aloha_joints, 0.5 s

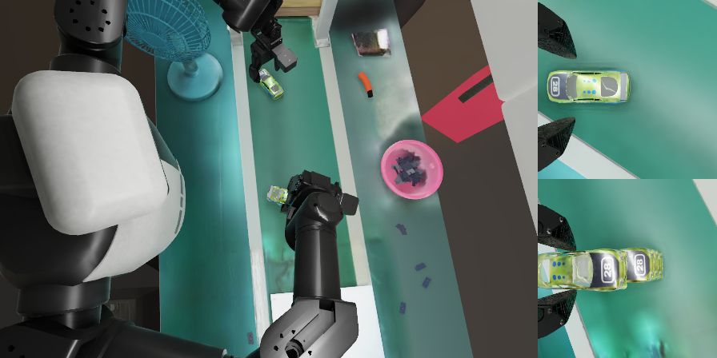R joints -99 -14 124 -96 163 -2 -54, 346 22 101, -20 7 -98, -35 -94 0, 51. L joints -66 88 -94 -113 33 50 -36, 307 473 52, 3 -5 -100, -83 -56 0, 74. Camera 284 -103 948, 1 21 -98, 100 -5 0
[-1.152, 1.542, -1.633, -1.966, 0.568, 0.866, -0.635, 0.80, -1.736, -0.241, 2.164, -1.669, 2.853, -0.034, -0.944, 0.55]

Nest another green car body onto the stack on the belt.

[-1.152, 1.542, -1.632, -1.959, 0.586, 0.873, -0.623, 0.80, -1.731, -0.228, 2.166, -1.634, 2.860, 0.004, -0.950, 0.10]
